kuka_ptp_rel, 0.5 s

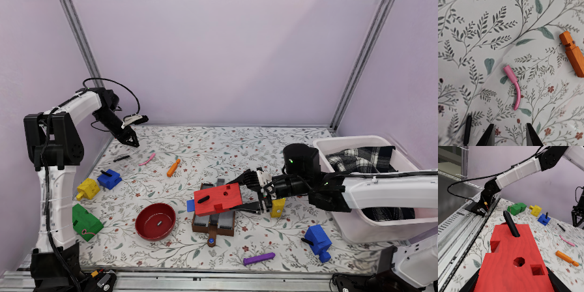R joints 52 82 40 22 -41 -32, 153 -18 208, -7 97 -24, 93 15 34, 60. L joints 5 136 127 -75 22 49, 491 375 105, 14 -37 -92, -74 -66 15, 32. Camera -172 9 649, 77 2 -64, 2 -100 -1

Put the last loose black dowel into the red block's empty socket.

R: PTP_REL {A1 0.00, A2 0.30, A3 -0.06, A4 0.44, A5 -0.51, A6 -0.15}
R: GRIP(19.6)
L: PTP_REL {A1 3.82, A2 4.18, A3 4.88, A4 -0.49, A5 -3.70, A6 7.96}
